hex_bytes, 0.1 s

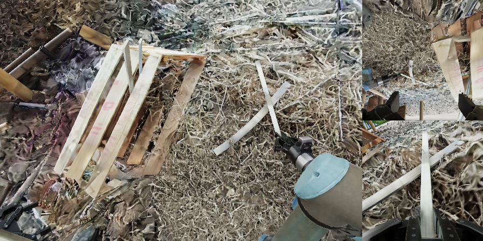R 162 1079 367, -32 53 79, 93 33 16, 21. L -578 654 38, 59 62 52, -67 0 75, 88. Camera 1124, -23 89 40, 97 25 0

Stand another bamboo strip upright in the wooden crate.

8137F97F2800800800FFF800800800800800800000
